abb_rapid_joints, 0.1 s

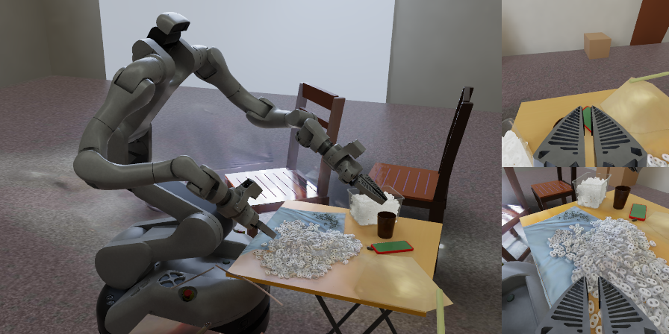R joints -76 -42 5 -130 9 -43 47, 406 -146 66, 41 58 -71, 82 -58 0, 20. L joints 16 28 43 -95 -64 41 39, 730 55 155, 81 -17 -56, -21 -98 -1, 14. Base. Camera 883 -1600 854, -33 88 -34, 94 35 0
T_ROB_R: MoveAbsJ [-75.6,-41.8,5.0,-129.8,8.6,-43.4,46.7], vmax, fine, tool0;
T_ROB_R: g_MoveTo 19.6;
T_ROB_L: MoveAbsJ [16.1,27.6,43.4,-95.5,-63.8,41.0,39.5], vmax, fine, tool0;
T_ROB_L: g_MoveTo 13.9;
Set_base [0.0,0.0,0.0];

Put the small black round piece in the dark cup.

T_ROB_R: g_MoveTo 20.3;
T_ROB_L: MoveAbsJ [17.4,24.5,43.0,-92.7,-59.8,38.9,39.5], vmax, fine, tool0;
T_ROB_L: g_MoveTo 15.2;
Set_base [-0.1,0.1,0.0];
